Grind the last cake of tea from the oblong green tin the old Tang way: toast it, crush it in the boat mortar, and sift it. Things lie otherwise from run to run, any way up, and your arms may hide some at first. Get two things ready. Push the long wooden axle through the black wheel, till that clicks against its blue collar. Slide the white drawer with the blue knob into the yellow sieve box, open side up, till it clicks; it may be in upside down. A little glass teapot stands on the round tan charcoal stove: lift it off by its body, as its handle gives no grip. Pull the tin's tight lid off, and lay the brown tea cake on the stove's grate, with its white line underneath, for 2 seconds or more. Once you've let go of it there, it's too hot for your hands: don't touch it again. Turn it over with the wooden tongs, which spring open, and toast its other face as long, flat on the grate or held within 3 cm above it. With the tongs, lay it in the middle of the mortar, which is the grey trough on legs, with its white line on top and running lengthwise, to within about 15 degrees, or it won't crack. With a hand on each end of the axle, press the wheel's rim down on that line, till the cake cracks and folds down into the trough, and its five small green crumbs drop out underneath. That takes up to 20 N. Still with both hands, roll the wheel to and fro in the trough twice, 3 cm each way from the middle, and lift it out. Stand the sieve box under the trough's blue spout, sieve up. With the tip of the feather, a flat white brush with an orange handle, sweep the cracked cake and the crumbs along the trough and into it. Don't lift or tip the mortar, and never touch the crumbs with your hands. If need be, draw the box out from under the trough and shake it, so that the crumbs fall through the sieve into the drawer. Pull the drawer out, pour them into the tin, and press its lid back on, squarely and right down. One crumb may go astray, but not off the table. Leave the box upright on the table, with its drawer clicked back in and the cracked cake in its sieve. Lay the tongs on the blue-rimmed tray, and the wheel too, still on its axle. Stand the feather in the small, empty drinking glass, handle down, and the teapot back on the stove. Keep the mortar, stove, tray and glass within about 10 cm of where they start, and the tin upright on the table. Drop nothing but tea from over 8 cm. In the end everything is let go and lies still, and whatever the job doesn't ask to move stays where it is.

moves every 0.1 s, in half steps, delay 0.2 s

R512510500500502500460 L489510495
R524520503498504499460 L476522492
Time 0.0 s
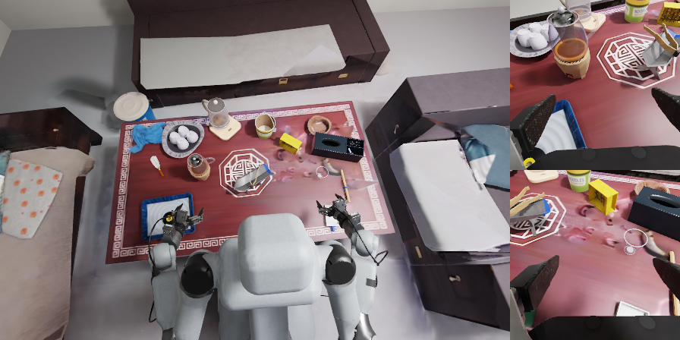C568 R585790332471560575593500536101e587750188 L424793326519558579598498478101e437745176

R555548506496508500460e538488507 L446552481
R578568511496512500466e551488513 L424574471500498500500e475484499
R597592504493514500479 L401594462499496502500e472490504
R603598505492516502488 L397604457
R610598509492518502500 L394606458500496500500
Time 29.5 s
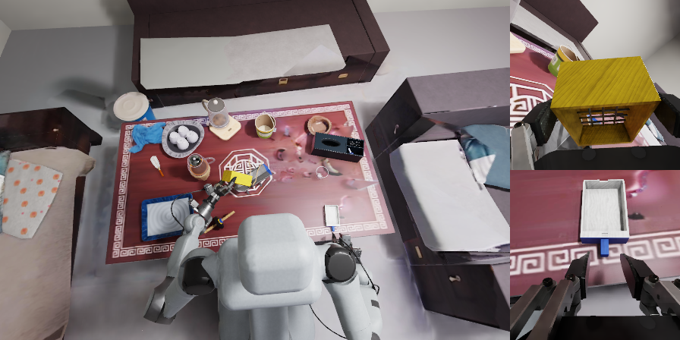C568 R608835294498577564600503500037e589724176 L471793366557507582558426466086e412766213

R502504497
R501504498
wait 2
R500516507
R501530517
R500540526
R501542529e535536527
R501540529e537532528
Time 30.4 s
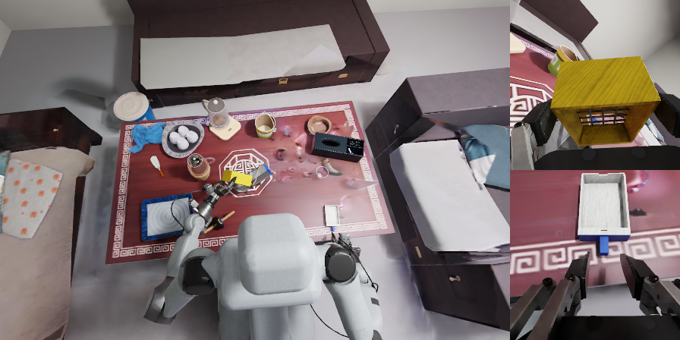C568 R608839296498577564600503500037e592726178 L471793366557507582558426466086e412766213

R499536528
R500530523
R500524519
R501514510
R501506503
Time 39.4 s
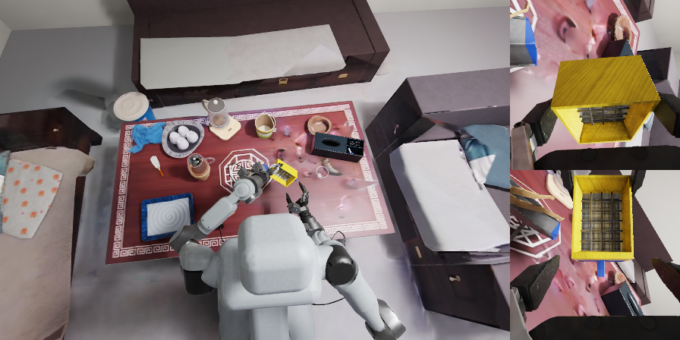C568 R546793346471524593553424537100e613748202 L530793372556563554554423534086e423777274

L489498510
L489498510
L492498509
L492498509
L493498507
L493498507
L494498506
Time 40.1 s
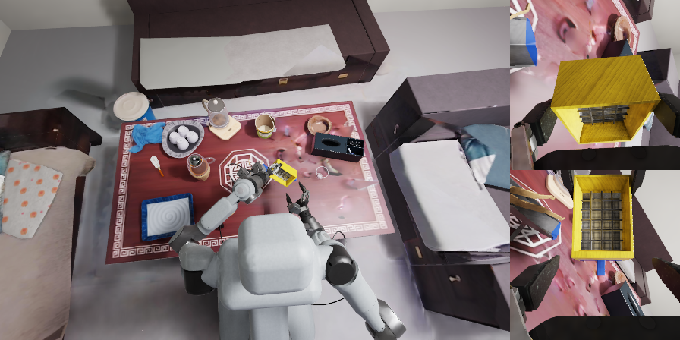C568 R546793345471525592553424537100e613748202 L529793372555563555553423534086e423777274

L494500506
L494500506
L494500506
L494500506
L494500506
L495500504
L498500503
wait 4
R496502510
R494506520
R488508542502498501500
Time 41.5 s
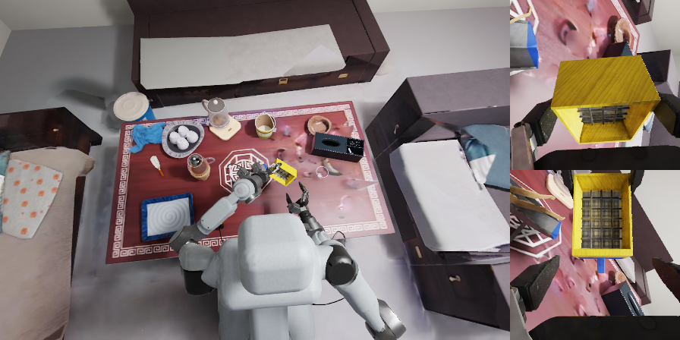C568 R546793346471525592553424537100e613749203 L529793373555562556553423534086e423777274

R482512555
R485510554
R486508545
R487506539
R487506539
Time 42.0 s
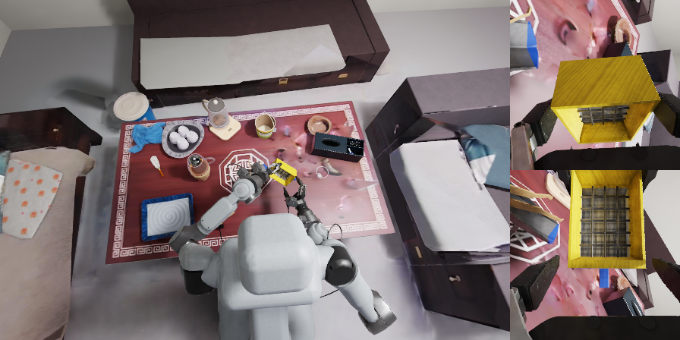C568 R543796355470525592552424538100e611758210 L529793373555562556553423534086e423777274

R490504531
R493502526
R496500514500500500460
R497498508500500500460
R498498503500500500460
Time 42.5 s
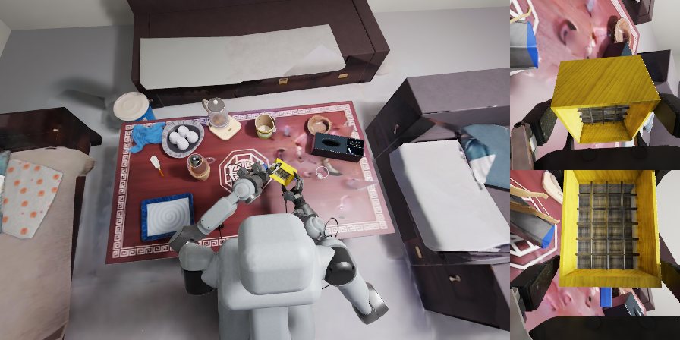C568 R541798362470525592552424538097e609764216 L529793373555562556553423534086e423777274

R499498502500500500460
R499498502500500500460
R497498501500500500460
hold
hold
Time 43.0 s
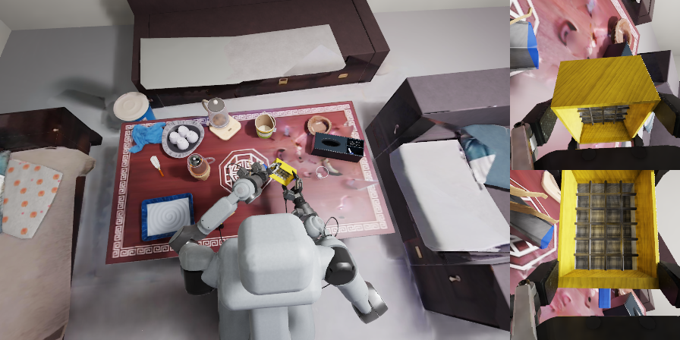C568 R541798363470525592552424538086e608764217 L529793373555563556553423534086e423777274

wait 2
L500498500500500500516
L500498500500500500516
L499498497500500500514
R503498502 L498502496499500502505
R503498502 L487496490
R503496502 L478486482
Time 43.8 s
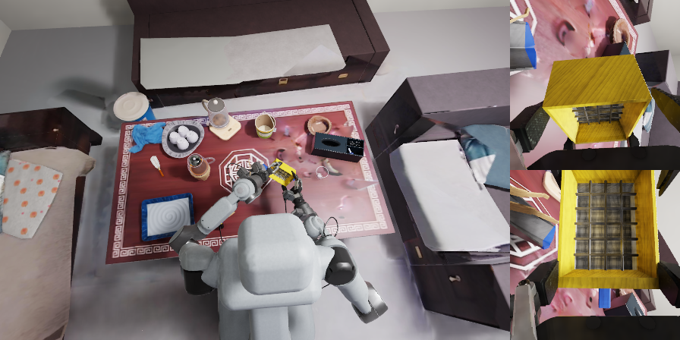C568 R540798362469525592552424538086e608764217 L529792373555562556553422534100e423777274

R502496501 L457468466501500503500
L443458452
R502506515496496500490 L409478453513504513500
R504512528489492498490 L384502456527510521500
R512524564478486493490 L380524458526510526500e392438386
